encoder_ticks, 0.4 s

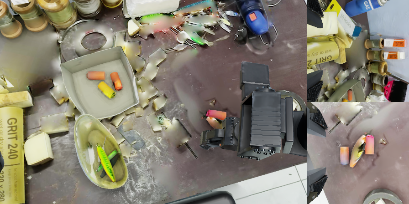R joints -100 -73 126 -150 -157 -13 -72, 231 -197 75, 0 0 -100, -40 -92 0, 63. L joints 19 9 28 -154 -13 72 -55, 374 331 144, 79 -22 -57, -26 -96 0, 82. Camera 167 -3 767, 30 -8 -95, -26 -97 0
907,1220,3481,346,258,1897,1228,63,2261,2152,2371,292,1901,2871,1421,82

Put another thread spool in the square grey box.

908,1197,3493,351,275,1915,1233,63,2261,2152,2371,292,1901,2871,1421,82
